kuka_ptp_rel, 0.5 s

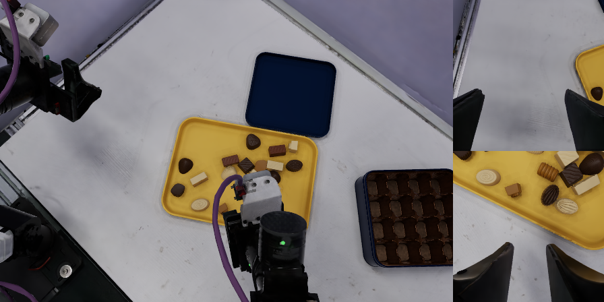R joints 41 99 73 -27 -13 -9, 296 2 112, 29 56 -78, 83 -55 -9, 34. L joints 24 53 49 -30 13 4, 280 390 209, 83 12 -55, 19 -98 7, 86. Camera 247 -6 762, 19 20 -96, 68 -73 -2

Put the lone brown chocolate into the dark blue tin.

R: PTP_REL {A1 3.91, A2 11.02, A3 10.77, A4 -3.48, A5 -0.61, A6 -6.87}
R: GRIP(33.7)
L: PTP_REL {A1 1.91, A2 2.87, A3 1.19, A4 0.52, A5 0.29, A6 1.61}
